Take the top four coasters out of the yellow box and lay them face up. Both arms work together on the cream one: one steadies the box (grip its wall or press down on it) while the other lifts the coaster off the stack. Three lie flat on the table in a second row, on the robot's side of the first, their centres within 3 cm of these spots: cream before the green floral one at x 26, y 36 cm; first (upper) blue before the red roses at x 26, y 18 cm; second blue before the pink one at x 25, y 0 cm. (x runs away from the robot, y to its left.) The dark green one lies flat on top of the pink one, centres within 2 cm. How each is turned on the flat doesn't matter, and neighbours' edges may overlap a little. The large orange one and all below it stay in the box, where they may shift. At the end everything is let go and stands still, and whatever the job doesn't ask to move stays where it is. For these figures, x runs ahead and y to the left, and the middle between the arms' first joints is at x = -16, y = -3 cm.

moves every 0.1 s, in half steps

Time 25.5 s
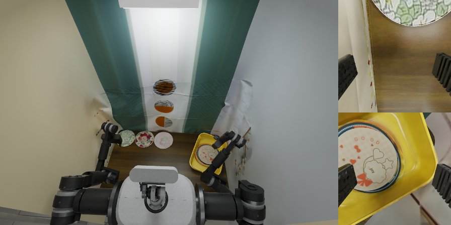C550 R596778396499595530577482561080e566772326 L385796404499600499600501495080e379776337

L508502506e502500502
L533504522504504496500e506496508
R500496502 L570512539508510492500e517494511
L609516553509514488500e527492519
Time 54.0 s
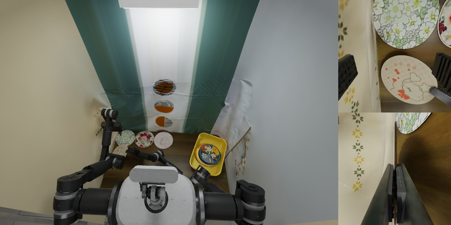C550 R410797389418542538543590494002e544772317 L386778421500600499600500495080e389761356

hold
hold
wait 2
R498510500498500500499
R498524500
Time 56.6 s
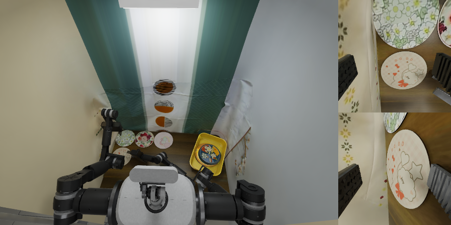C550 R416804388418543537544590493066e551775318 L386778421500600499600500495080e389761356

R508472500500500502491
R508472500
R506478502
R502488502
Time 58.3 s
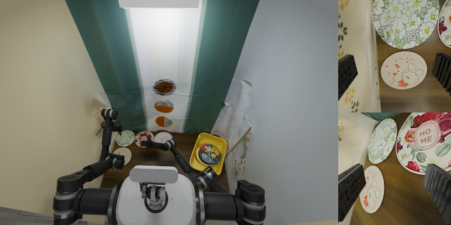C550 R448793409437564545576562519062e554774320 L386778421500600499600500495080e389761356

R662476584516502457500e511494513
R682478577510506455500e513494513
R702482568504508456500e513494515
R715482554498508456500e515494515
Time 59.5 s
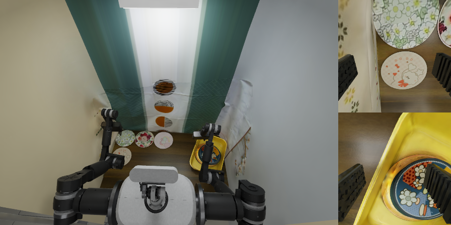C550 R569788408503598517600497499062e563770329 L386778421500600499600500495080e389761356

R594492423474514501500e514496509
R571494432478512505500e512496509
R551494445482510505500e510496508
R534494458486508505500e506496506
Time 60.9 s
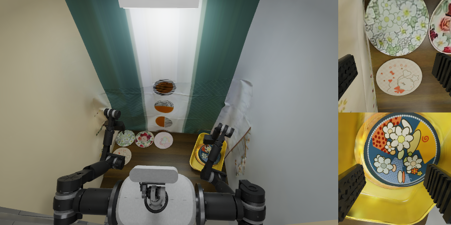C550 R584786392500600500600500490062e565769331 L394780426502600504600498491080e391761356

L623528552512514491500e528498503
L653534553513516487500e534498500
L682538545515516485500e540498500
L706538532513518481500e544496500
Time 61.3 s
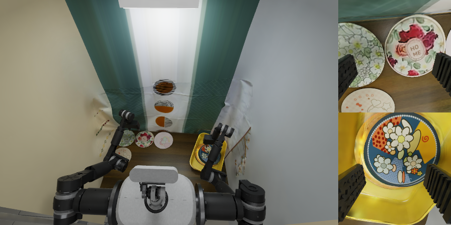C550 R584786392500600500600500490062e565769331 L428787437514598514597489480080e398760356

L725540513511518477500e546494500
L738540494509516476500e550494500
L745538470507516474500e552492497
L744534450503516472500e554492495
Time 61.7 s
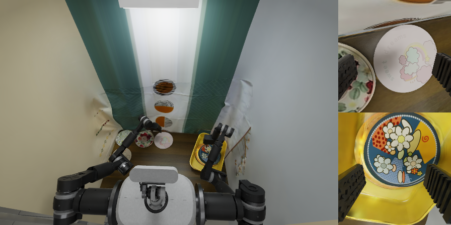C550 R584786392500600500600500490062e565769331 L479795435535592518591472468080e408759356

L735532430499514470500e554490495
L720528415497510470500e552490493
L700524406495508472500e550490492
L677522403493506474500e550490492
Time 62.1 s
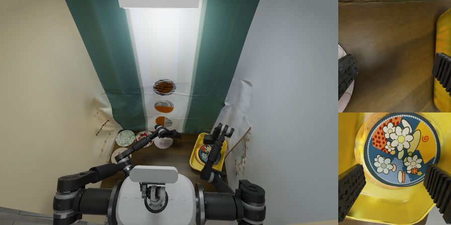C550 R584786392500600500600500490062e565769331 L523800419556582513580452464080e418756355

L653518404491506478500e546488492
L630514412491504480500e542488492
L606508423491502482500e536490492
L581508436493502486500e528492493
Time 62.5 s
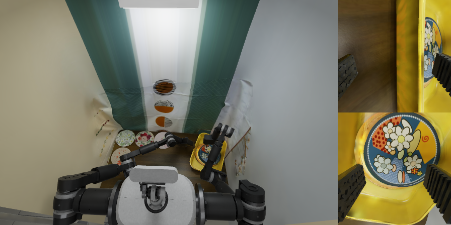C550 R584786392500600500600500490062e565769331 L549802402567574507571438466080e425754353

L556504453496502490500e522494495
L531504472e514496495
L511502489e506498498
L504500498
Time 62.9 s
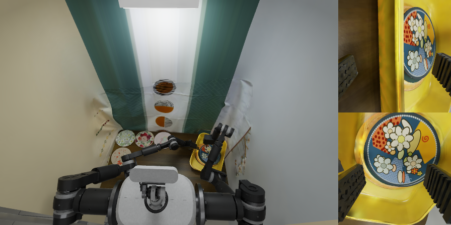C550 R584786392500600500600500490062e565769331 L555803397569572505569436467080e428754353

hold
hold
hold
L500500498498498500460
L500500498498498500460
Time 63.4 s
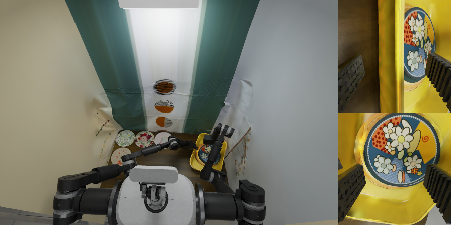C550 R584786392500600500600500490062e565769331 L555803397569572505569435468055e428754352

L500500500500500500460
L500500500500500500460e506508490
L500498500498500500466e506508490
L502498498498498498485
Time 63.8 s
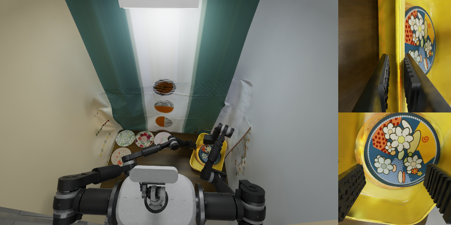C550 R584786392500600500600500490062e565769331 L555803396569572505569436467013e429754352

L498502500500498500487
L498502500500500500487
L500498500500500500487
L500502500
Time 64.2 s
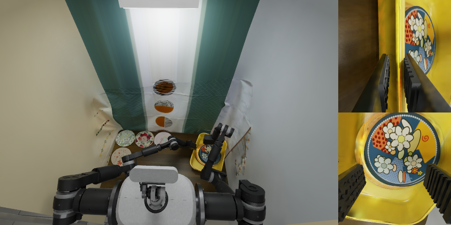C550 R584786392500600500600500490062e565769331 L555803396569572505569435468013e429755352

L500504500
L500506500
hold
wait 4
R501518482496502500500e503512484
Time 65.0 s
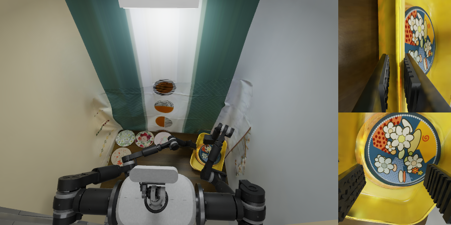C550 R584786392500600500600500490062e565769331 L555803397570572505569435468013e429755351

R507556434488502501500e513540445
R514594379482502501500e525566399
R516608345478504501500e532574368
R514594345476502501500e530562370
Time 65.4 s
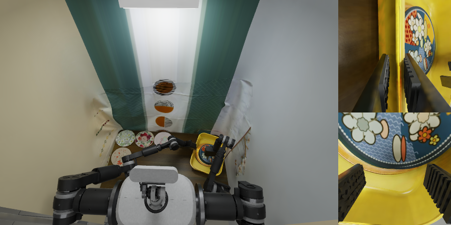C550 R586803368498599488599501489061e570781312 L555803397570572505569435468013e429755351

R513560389484500499500e522538409
R508526452492500498500e510516457
R501508488
hold
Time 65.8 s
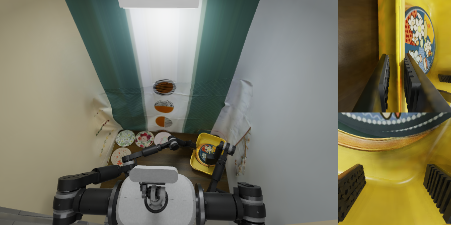C550 R587808358498598482599500489061e572785302 L555803397570572505569435468013e429755351

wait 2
R500506508e500500502
R497516522e500498506
R495520522e500498506
R497510512e500500502
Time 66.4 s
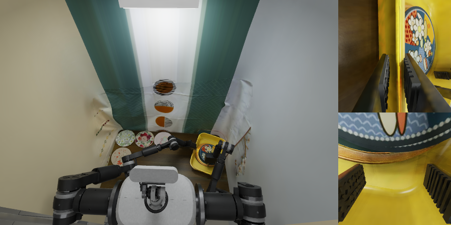C550 R586811361498598482599500489061e572785303 L555803397570572505569435468013e429755351

hold
hold
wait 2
R498506510
R497510518
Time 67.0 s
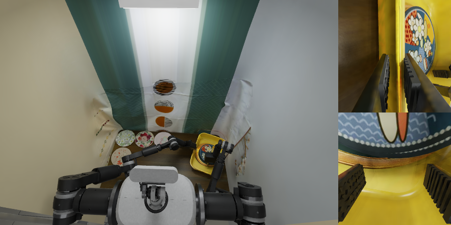C550 R587812363499598482599499489061e572784304 L555803397570572505569435468013e429755351

R495508518
R497506514
R499502512
R499500512502498500500
